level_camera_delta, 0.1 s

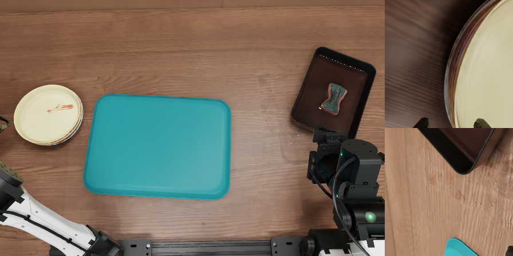R 284 729 221, -3 65 76, 3 76 -65, 69. L -508 814 294, 23 91 33, 82 -37 44, 27. Camera 900, -1 94 33, 100 1 0

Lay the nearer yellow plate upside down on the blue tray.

R500500500500500500501 L508514503495500500499
